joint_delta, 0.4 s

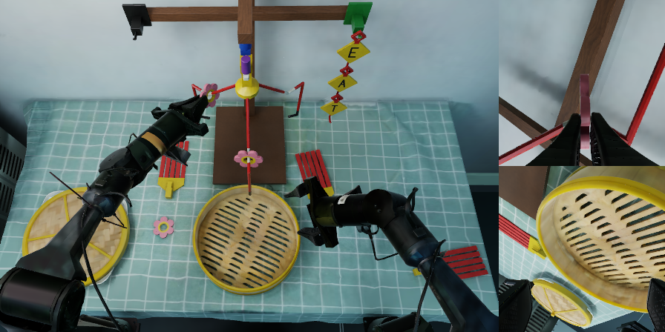R joints 17 73 -48 39 50 60, 239 -103 186, 21 58 -79, -84 -31 -45, 77. L joints -12 91 -60 57 -28 109, 449 100 290, 79 -59 -18, 52 79 -33, 6. Camera 0 -10 949, 41 1 -91, 0 -100 -1

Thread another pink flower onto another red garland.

R500500500500500500501 L502500500503499498551
